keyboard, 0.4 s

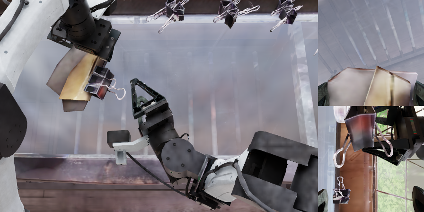R -68 732 281, -47 3 88, -2 -100 2, 91. L -175 734 387, 0 100 -1, 92 0 -39, 86. Camera 864, -4 94 33, 100 4 0

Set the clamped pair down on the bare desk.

R> d27 r28 s9 k3 l1 L> d1 f51 s1 k2 l3 x13
